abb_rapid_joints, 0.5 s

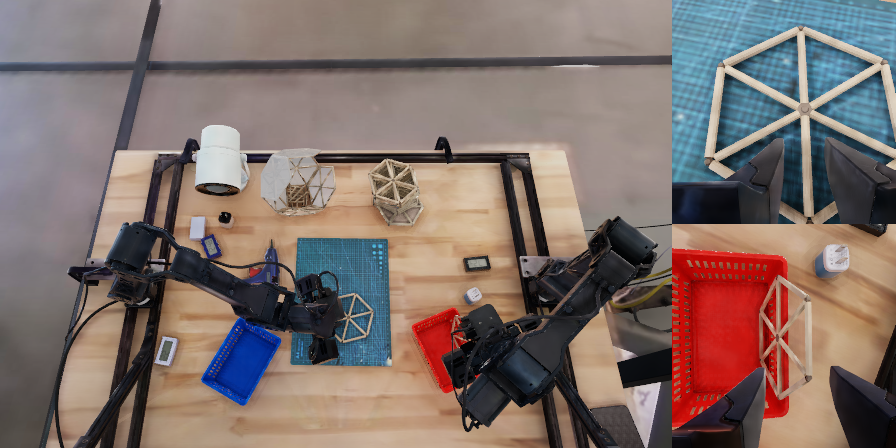R joints 46 97 79 -88 13 112, -142 -268 151, 35 -3 -93, 38 -91 17, 34. L joints -14 115 58 2 -17 -22, -60 18 13, 15 -60 -78, -97 -23 -1, 21. Camera -305 15 1054, 42 0 -91, -1 -100 0
T_ROB_R: MoveAbsJ [45.5,96.9,78.9,-88.4,12.8,112.4], vmax, fine, tool0;
T_ROB_R: g_MoveTo 34.0;
T_ROB_L: MoveAbsJ [-14.0,114.8,57.6,1.6,-16.9,-21.9], vmax, fine, tool0;
T_ROB_L: g_MoveTo 21.1;

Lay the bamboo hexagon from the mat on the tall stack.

T_ROB_R: g_MoveTo 35.4;
T_ROB_L: MoveAbsJ [-14.2,115.2,57.2,2.4,-17.2,-21.9], vmax, fine, tool0;
T_ROB_L: g_MoveTo 0.0;
